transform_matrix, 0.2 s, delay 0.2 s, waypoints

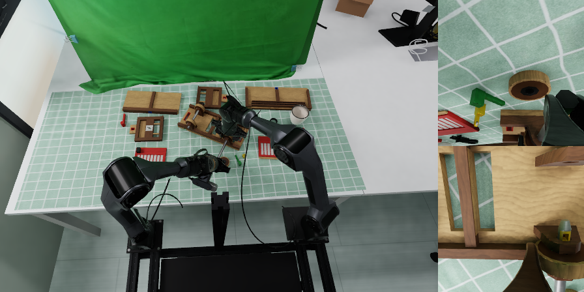R 362 -24 54, 11 0 -99, -45 -89 -5, 47. L 246 35 51, 45 -23 -86, 45 89 -1, 16. Camera -170 45 951, 48 -3 -88, -5 -100 1
right matrix: 0.888 -0.446 0.113 0.362 -0.449 -0.894 -0.001 -0.024 0.102 -0.050 -0.994 0.054; gripper: 0.047
left matrix: -0.773 0.446 0.451 0.246 0.381 0.895 -0.232 0.035 -0.507 -0.008 -0.862 0.051; gripper: 0.016

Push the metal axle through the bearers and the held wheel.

right matrix: 0.890 -0.444 0.109 0.362 -0.447 -0.895 0.005 -0.024 0.095 -0.053 -0.994 0.054; gripper: 0.044
left matrix: -0.771 0.451 0.450 0.247 0.386 0.892 -0.233 0.036 -0.507 -0.006 -0.862 0.052; gripper: 0.015
